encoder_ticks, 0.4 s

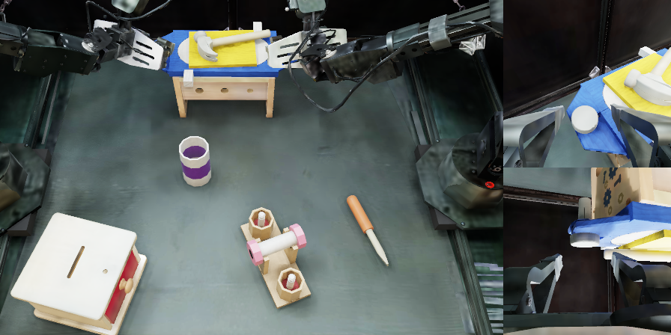R joints -15 1 35 -79 50 115, 254 -115 176, 84 24 -49, -27 96 0, 54. L joints 22 -9 47 -89 -34 69, 258 150 170, 75 -43 -50, -50 -86 -1, 54. Camera -500 -11 857, 55 -3 -84, -2 -100 2
1873,2055,2442,1151,2615,3352,54,2301,1942,2577,1035,1667,2828,54

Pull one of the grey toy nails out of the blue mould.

1873,2055,2442,1151,2615,3352,54,2304,1962,2590,1083,1666,2773,54
